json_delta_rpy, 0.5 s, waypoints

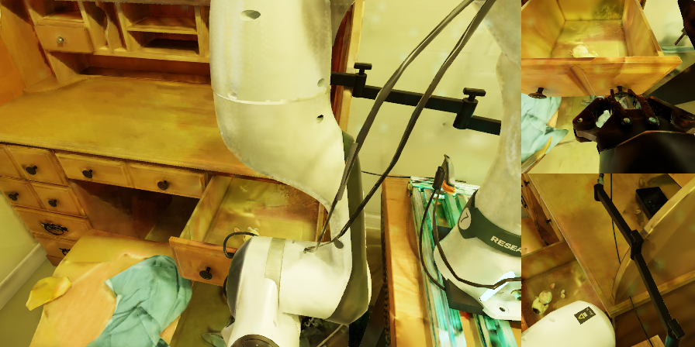R 331 36 -113, 3 -71 -70, -100 -3 0, 33. Camera 282 418 509, 20 -77 -61, -97 -25 0

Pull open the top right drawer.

{"arm": {"position": {"x": -2.2, "y": 22.2, "z": 1.4}, "rotation": {"roll": -1.2, "pitch": 0.5, "yaw": 0.5}, "grip": 0.00}}
